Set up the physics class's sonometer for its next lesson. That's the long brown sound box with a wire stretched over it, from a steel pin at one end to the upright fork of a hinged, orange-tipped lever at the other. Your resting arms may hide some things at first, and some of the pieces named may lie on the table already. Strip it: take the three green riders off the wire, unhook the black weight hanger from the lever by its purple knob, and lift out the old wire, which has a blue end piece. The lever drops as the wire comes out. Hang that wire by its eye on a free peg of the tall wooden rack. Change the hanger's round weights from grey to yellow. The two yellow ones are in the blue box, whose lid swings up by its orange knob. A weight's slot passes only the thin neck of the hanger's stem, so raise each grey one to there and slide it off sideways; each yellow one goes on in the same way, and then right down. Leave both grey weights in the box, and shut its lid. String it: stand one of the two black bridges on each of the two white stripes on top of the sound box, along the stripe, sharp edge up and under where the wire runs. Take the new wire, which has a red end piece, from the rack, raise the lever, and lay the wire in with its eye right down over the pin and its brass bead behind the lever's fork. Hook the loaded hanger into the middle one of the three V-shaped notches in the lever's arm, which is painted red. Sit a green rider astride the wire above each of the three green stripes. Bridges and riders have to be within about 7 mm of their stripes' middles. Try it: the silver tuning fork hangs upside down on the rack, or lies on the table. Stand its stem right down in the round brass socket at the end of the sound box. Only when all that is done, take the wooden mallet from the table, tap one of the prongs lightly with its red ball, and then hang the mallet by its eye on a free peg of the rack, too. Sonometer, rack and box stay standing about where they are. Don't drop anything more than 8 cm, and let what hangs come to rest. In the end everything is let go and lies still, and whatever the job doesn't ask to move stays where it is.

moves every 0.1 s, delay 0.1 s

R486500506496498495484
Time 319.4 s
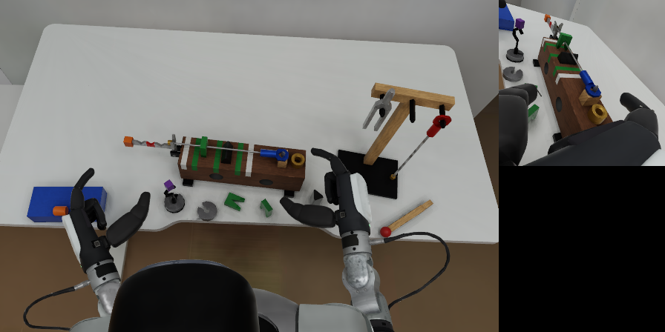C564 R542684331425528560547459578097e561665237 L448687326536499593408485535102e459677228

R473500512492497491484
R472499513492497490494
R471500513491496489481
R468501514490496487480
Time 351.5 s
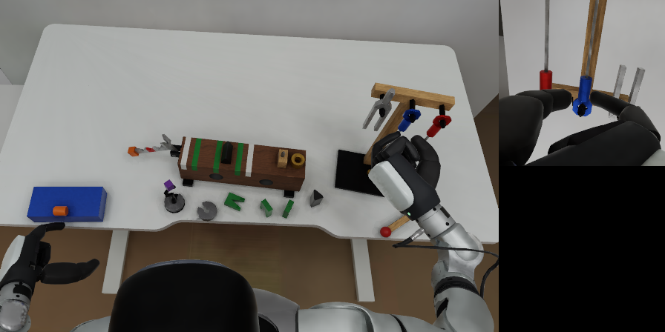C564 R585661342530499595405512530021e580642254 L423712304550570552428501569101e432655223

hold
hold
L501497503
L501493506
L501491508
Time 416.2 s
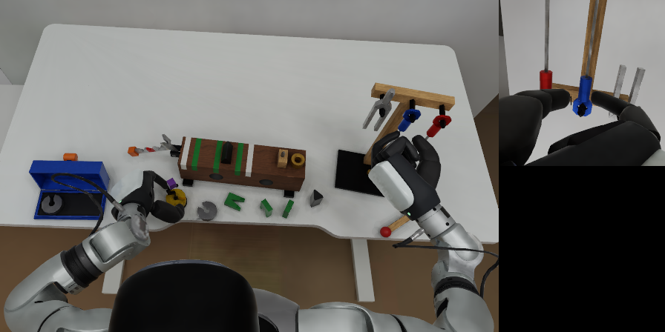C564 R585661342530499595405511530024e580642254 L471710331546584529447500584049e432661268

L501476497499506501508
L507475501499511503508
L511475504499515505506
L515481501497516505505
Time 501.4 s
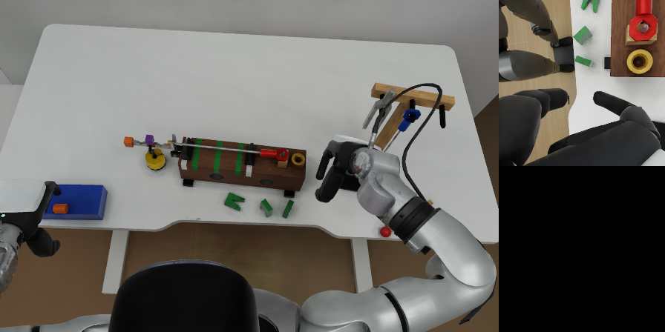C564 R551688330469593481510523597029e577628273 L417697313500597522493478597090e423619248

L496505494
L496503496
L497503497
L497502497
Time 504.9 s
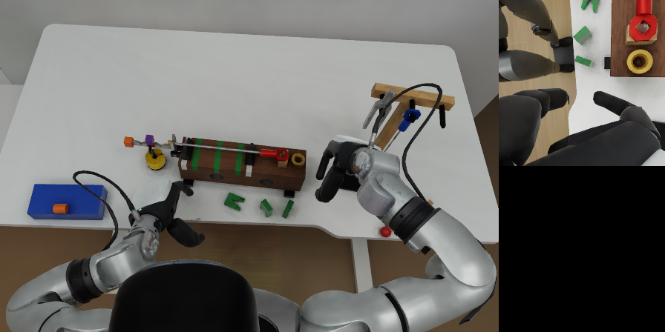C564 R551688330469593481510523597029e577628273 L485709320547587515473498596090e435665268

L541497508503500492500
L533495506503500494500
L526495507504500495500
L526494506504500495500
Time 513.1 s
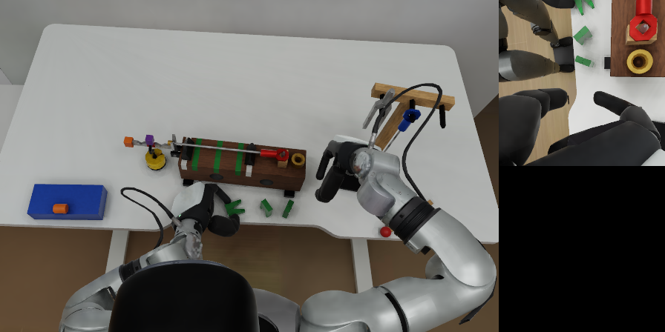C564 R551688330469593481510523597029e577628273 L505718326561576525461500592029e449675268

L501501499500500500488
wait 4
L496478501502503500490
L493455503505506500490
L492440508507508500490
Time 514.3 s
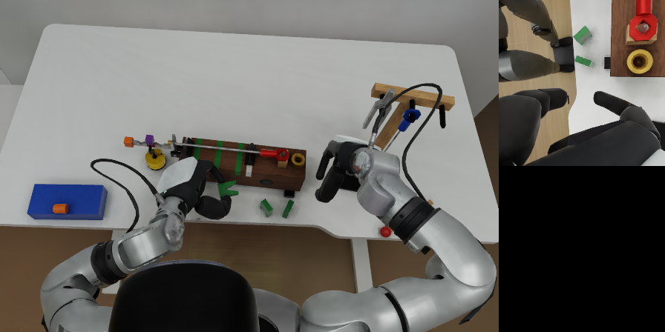C564 R551688330469593481510523597029e577628273 L501693332558578524477487597029e442663278

L483468521507509518490
L483475522506507519490
L484479521506506519490
L484484522506504518490
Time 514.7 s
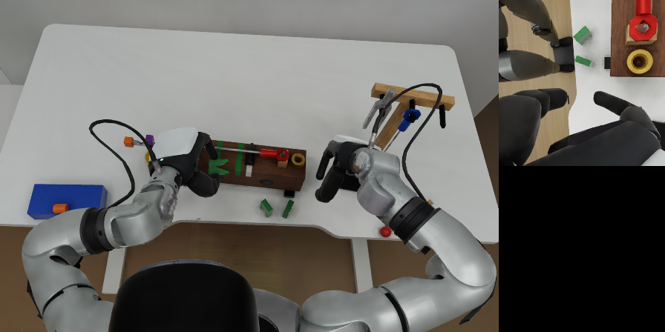C564 R551688330469593481510523597029e577628273 L495684338541588524494477597029e440647287

L484484524507504518490
L485486525508503518490e506462509
L485487525508502518490
L488489523507500517490
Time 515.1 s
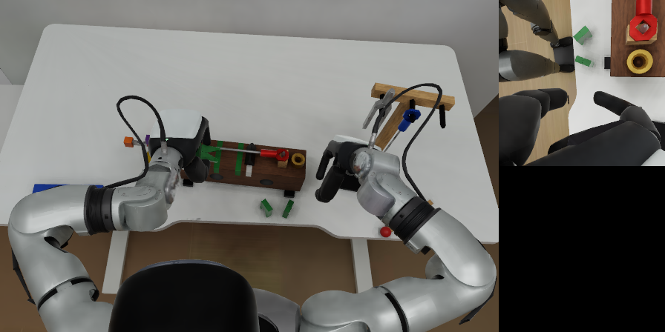C564 R551688330469593481510523597029e577628273 L491681344522594527507471595029e442635292

L489493520506500517490
L489491521507499518490
L489490522507498518490
L489492521506496518490
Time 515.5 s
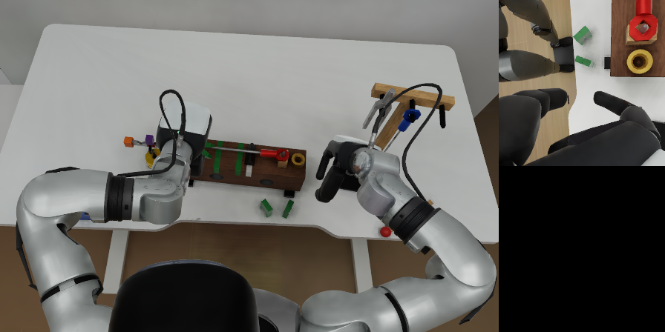C564 R551688330469593481510523597029e577628273 L490682347502596528518472594029e449628295

L492492519506496517490
L493492517505496518490
L493491517505496518490
L494491516504495518490
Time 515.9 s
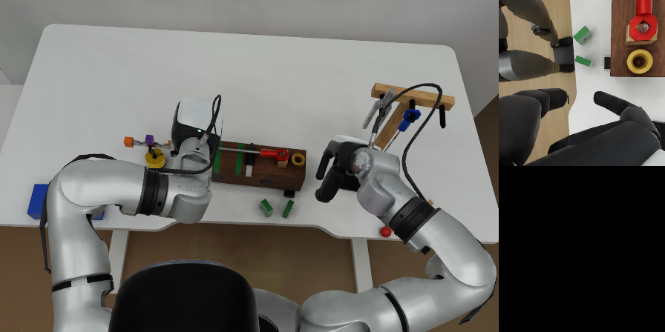C564 R551688330469593481510523597029e577628273 L489684348479594528525477594029e461624297

L492493514503494518490
L492493514502493518490
L488493513501492518490
L489493512499492518490
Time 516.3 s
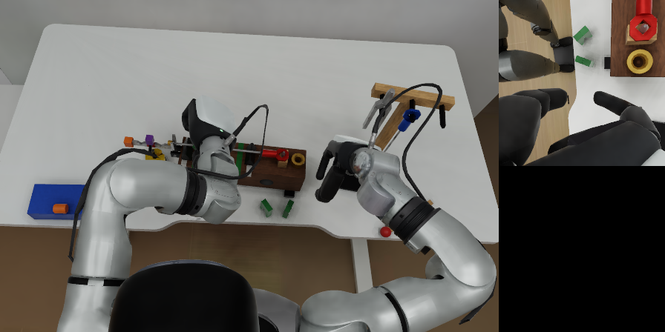C564 R551688330469593481510523597029e577628273 L489685350458587526528485595029e475623296

L489494511498492518490e538499487
L491495508496492518490
L487492509496491518490
L489493507497493511490
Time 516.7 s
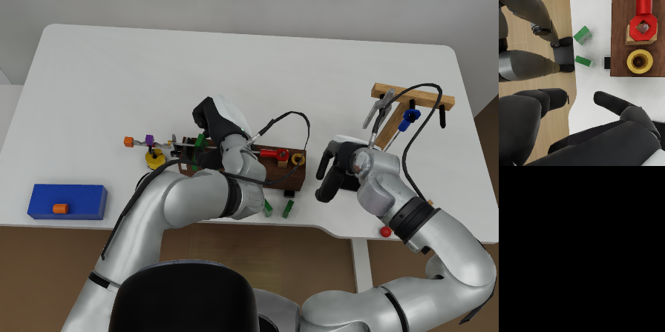C564 R551688330469593481510523597029e577628273 L490686351439576520527496596029e487624293

L489492507500494506490
L490492506501495502490
L492492506502496501490
L492492506502496500490
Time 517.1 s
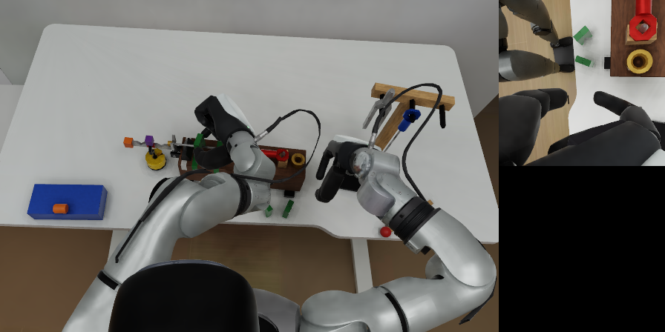C564 R551688330469593481510523597029e577628273 L489686351435574517526500597029e490626291

L492492506503496500490
L494492505503497500490
L496493505
L499494504
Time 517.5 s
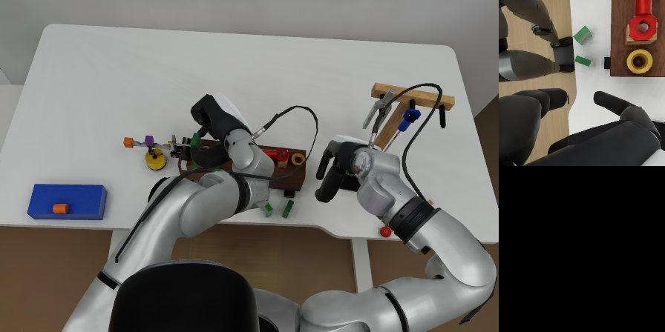C564 R551688330469593481510523597029e577628273 L487686351434573515522501597029e490626291

L500495504
L500495504
L501496503
L501498503
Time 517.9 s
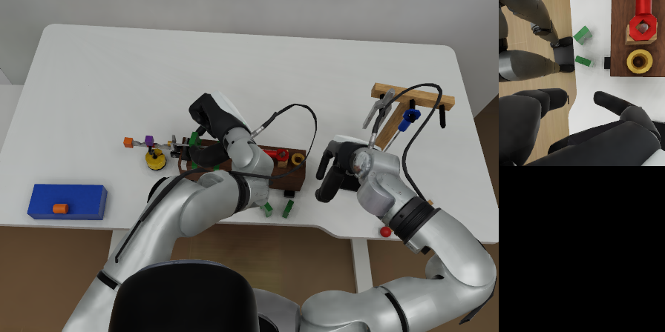C564 R551688330469593481510523597029e577628273 L487685352434573515521499598029e490626291

L501499501
hold
hold
hold
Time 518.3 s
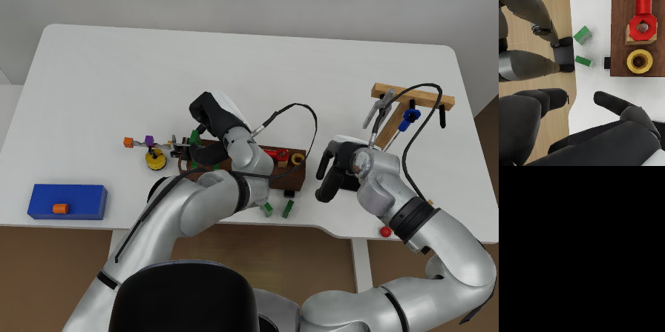C564 R551688330469593481510523597029e577628273 L487685352434573516522499598029e490626291

hold
L500505501
L500509502
L500510503
L500508503
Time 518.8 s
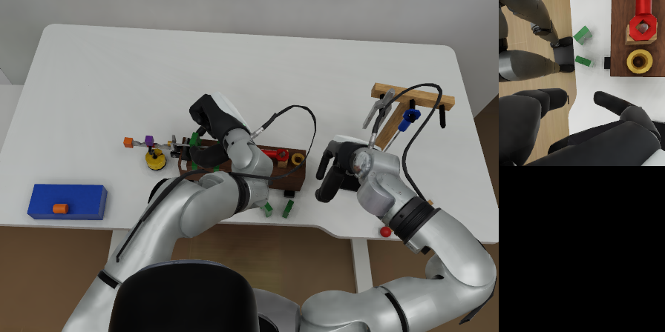C564 R551688330469593481510523597030e577628273 L487687352434574515521499598029e490627292

L500506503
L500506502e494510505
L500507502e493511505
L500508501
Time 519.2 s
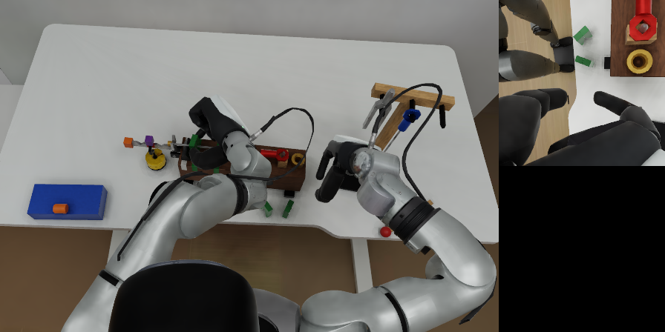C564 R551688330469593481510523597030e577628273 L486690353433573515521499598029e489630292

L503503502
L503503501500501499527
L503503500499502499527
L503503500500502500516
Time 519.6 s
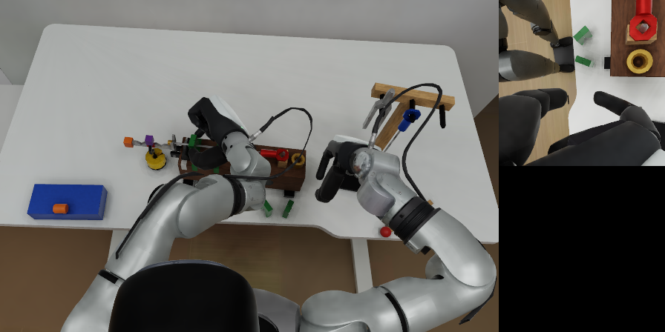C564 R551688330469593481510523597030e577628273 L486690353434573516521497598041e488632293

L502504498499501500505
L502502499
L500500500500500500505
L500501500500500500505
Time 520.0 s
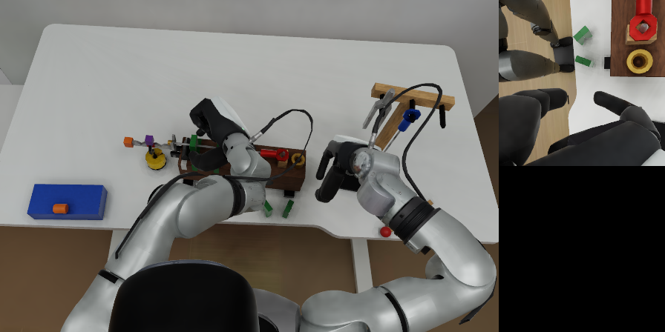C564 R551688330469593481510523597030e577628273 L487691353434573516522498598042e488632293

hold
hold
hold
hold
R495506497506504501518 L504495498
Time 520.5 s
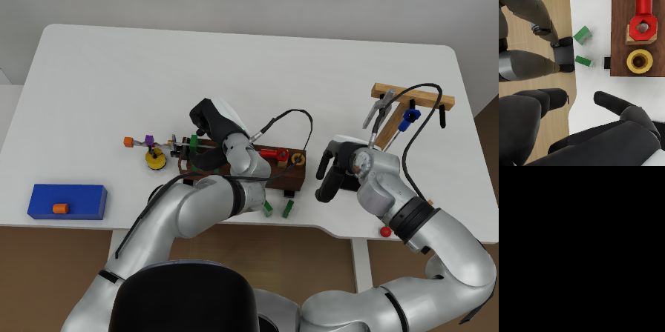C564 R551688330469593481510523597030e578630272 L487691353434573516522498598042e489632293

R491511494513508502518 L509491497
R485514491517511504511 L511486495
R483509495520511504505 L511484494
R484507497521512503500 L498483492497500493500
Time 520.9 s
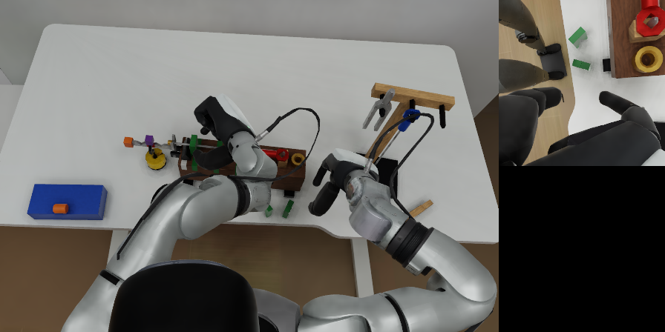C564 R548695326465594499521509597043e578637267 L490686353434573518522497597042e487628293

R487508496521513502500 L488485489494501486500
R489509496521513501500 L481488486492503481500
R493509497521512500500 L487493481491506480500e438469507
R490518497519509500500 L483492482492504480500e434478501
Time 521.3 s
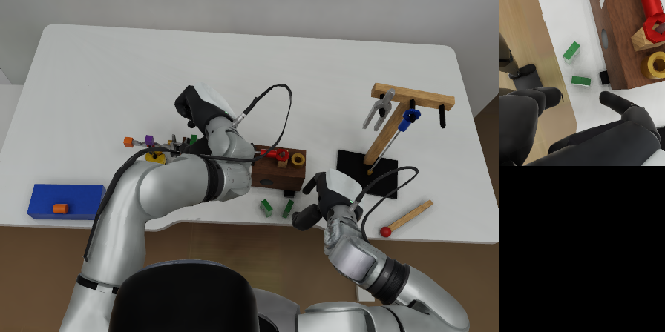C564 R543700324463589526537488592043e575651259 L479680350448585510518499598042e474617294

R489528496516508500500 L486489485494506480500
R489523497510504501500 L498491490497506486500
R492511497505500500500 L496497487497507485500
R494502497 L491501483496507483500
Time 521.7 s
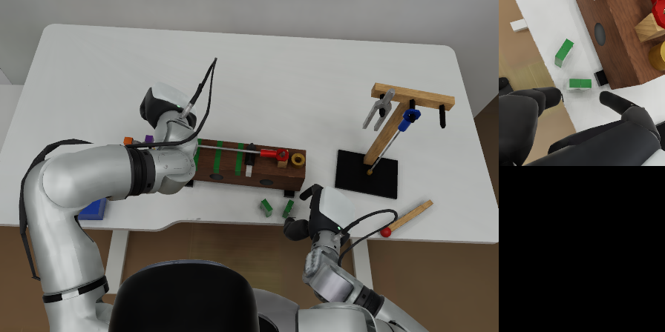C564 R542707324466584541545476586043e570659252 L472678346465593506520501598042e453612291

R492501496 L487501483496505484500
R493501496 L491505480496507485500
R493501496 L489507480496507483500
R493501496 L491506482497507484500
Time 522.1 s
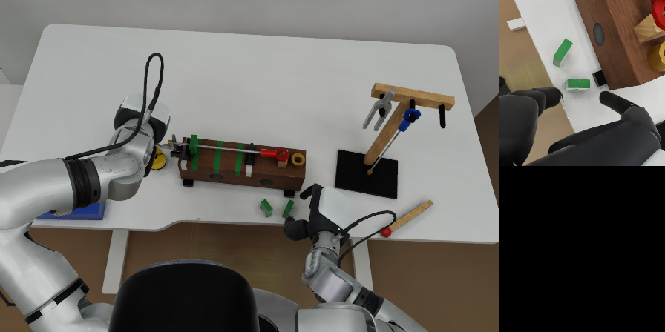C564 R542707323466584541544475586043e570659252 L461680339484599501519502598042e438613283

R494500497 L490506482497507484500
R496500498 L491504483498507484500
R498500499 L493502485498508484500
L500499492500506490500
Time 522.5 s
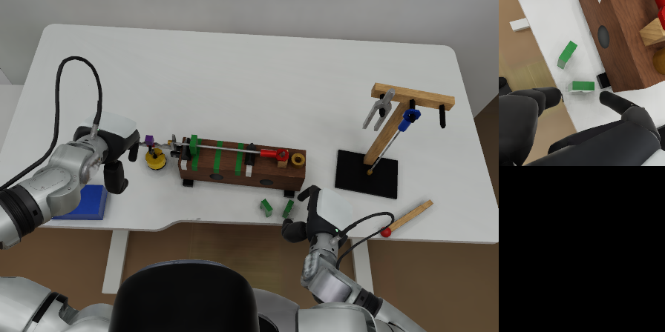C564 R541707323465584541543476587043e570659251 L451684332502600496520503598042e427617271

L503496495501506491500
L502496495500505491500
L501496495500505491500
L501495498501504492500
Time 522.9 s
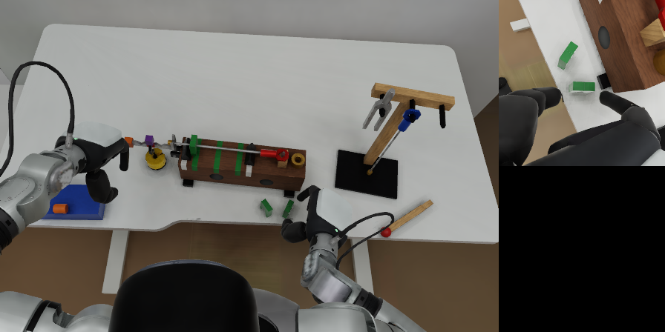C564 R541707323465584541543476587043e570659251 L447686329509599494522503597043e423620265

L505494498501504493500
L507494499501504493500
L506493500501503493500
L506493500501503493500
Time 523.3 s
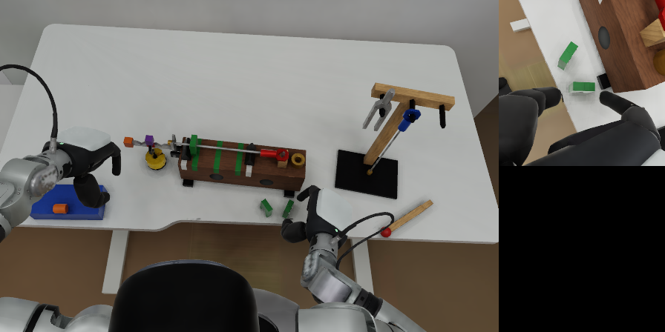C564 R541707323465584541543476587043e570659251 L445687327513599492524504597043e423621262

L507493500502503493500
L508492501502502494500
L512491503502502495500
L513490505503502496500
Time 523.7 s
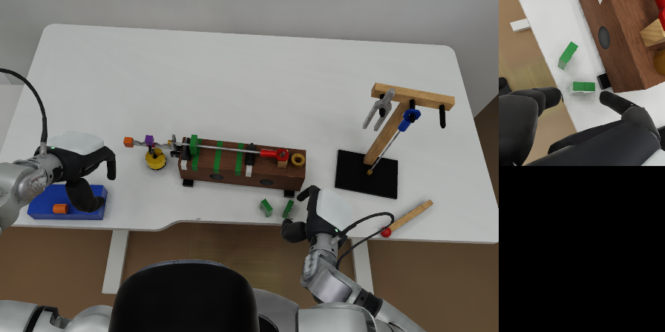C564 R541707323465584541543476587043e570659251 L442687325516598492524504597043e422622261

L514490505503502496500
L514490505503502496500
L514490506503502496500
L512491506503502496500
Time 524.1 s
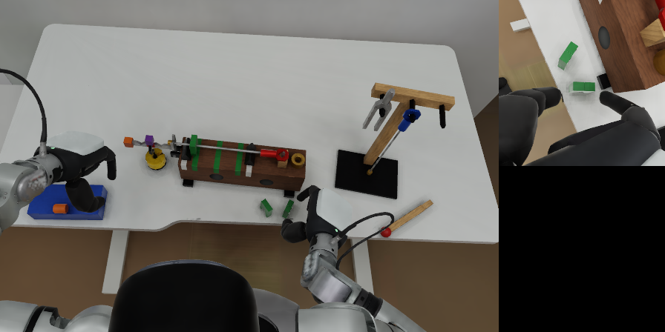C564 R541707323465584541543476587043e570659251 L444687326517598492525503597043e422622261

L508494504502501497500
L505497502
L502498501
hold
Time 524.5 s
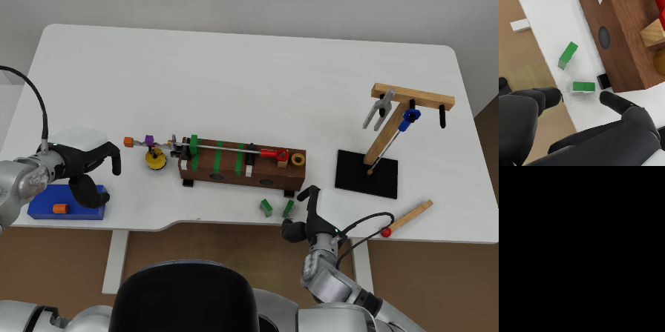C564 R541707323465584541543476587043e570660251 L446685327520598494525501597043e422622261

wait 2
R498505502
R496509505
R495511506
R497508505
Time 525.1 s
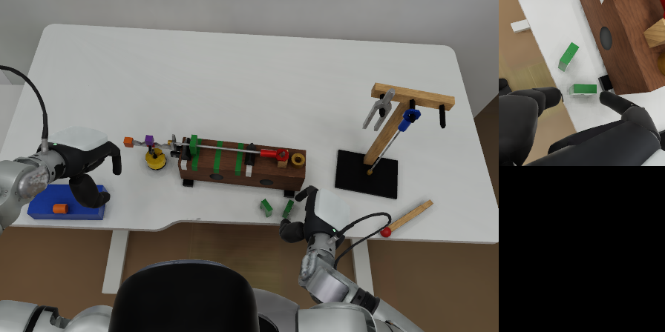C564 R539710324464584541544476587043e569661252 L446685327520598494525501597043e422622261

R498507504
R498506504
R497506505
R497506506
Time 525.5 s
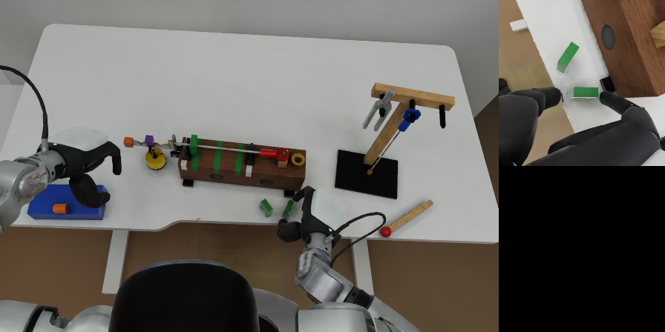C564 R539712324465584541544476587043e568662253 L446685327520598494525501597043e422622261

R498504504
R498503503501500500491
R499502503501500500491
R499501502501500500492
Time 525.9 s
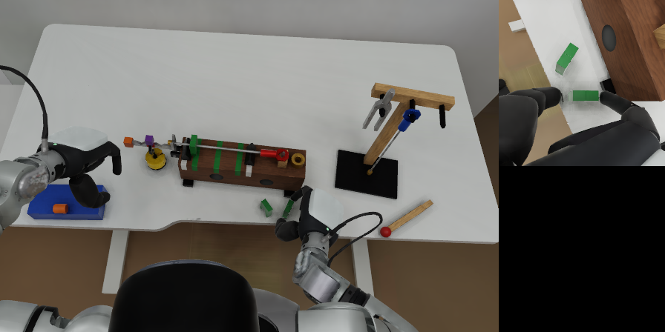C564 R538714325465584541544476587042e567663254 L446685327520598494526501597043e422622261

R499500501500500500495
R499499502
hold
R499499502
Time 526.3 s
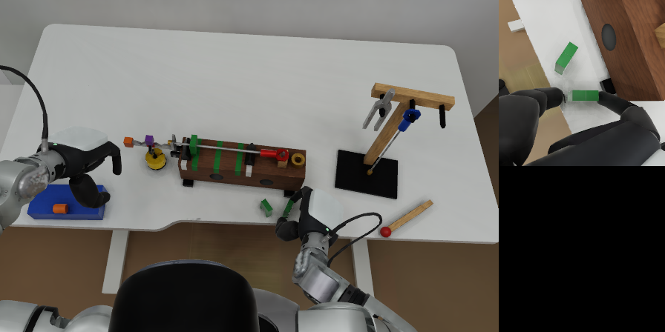C564 R538714325465584541544476587036e567663254 L446685327520598494526501597043e422622261

hold
R499500500500500500478
R500501500500500500478
R500501500500500500487
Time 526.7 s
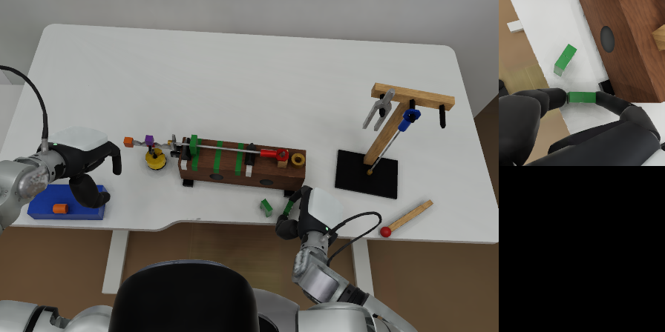C564 R538714326465584542544476586030e567663254 L446685327520598494526501597043e422622261

R500501500500500500487
R500500500500500500487
R500500499
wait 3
R501491500
R502481500
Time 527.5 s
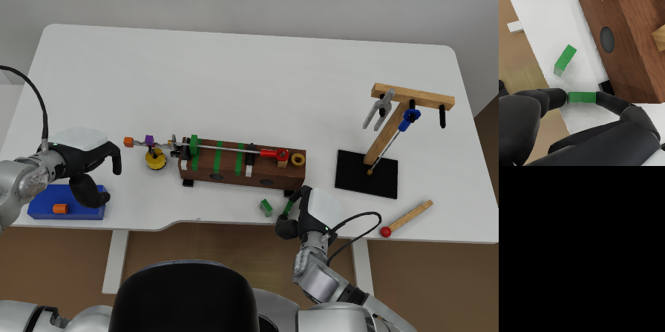C564 R538713326465584542544475587030e568662254 L446685327520598494526501597043e422622261

R513466500
R522456501
R524452504500499500490
R518451508
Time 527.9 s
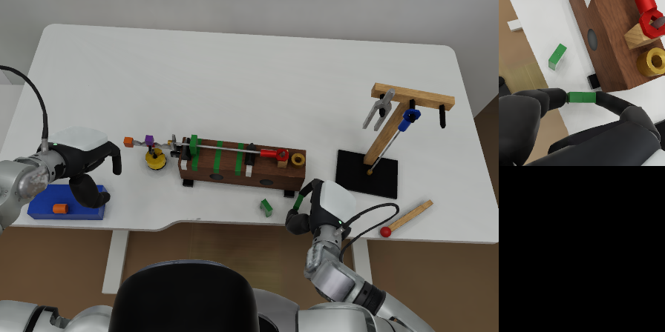C564 R544700326465584541543475587030e572657255 L446685327520598494526501597043e422622261

R498458513500495502490
R485462519501492502490
R475469522501491501490
R475477520499493500490
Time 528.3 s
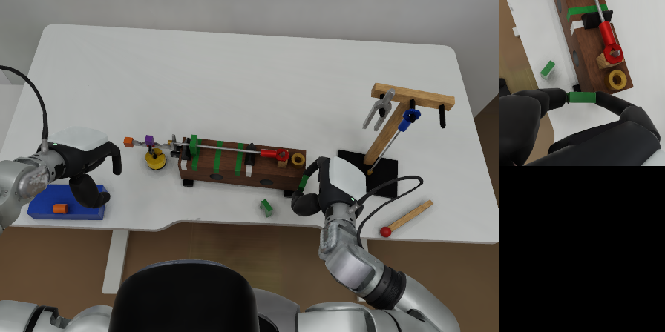C564 R540686332460583539535475590029e574651262 L446685327520598494526501597043e422622261

R478485516498494499490
R477488515498494499490
R477487517498494499490
R477486517498495500490
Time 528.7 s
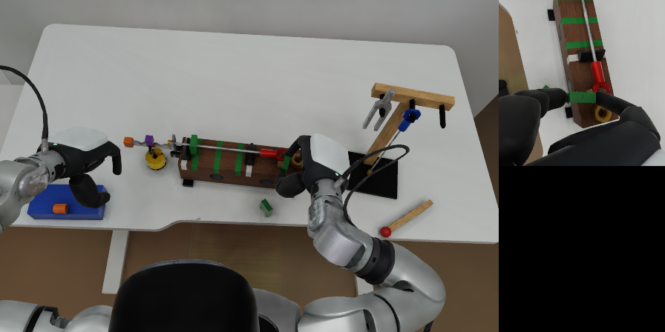C564 R529680339457583535526474593029e571649274 L446685327520598494526501597043e422622261

R478486518498495500490
R475484519499494500490e489479529
R477485519499494500490e490477526
R474489518498493500490
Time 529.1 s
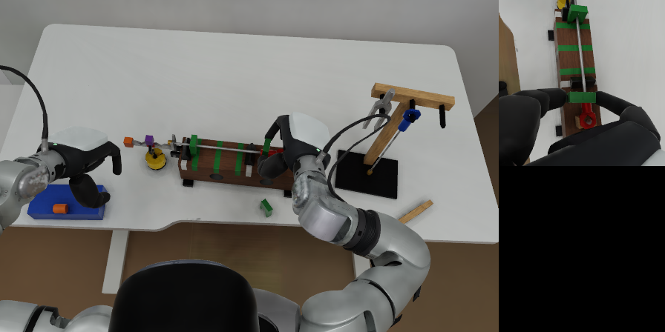C564 R520674344455584530518475595029e566644284 L446685327520598494526501597043e422622261

R472489521499493501490
R476491517500494501490
R476504513
R475510512
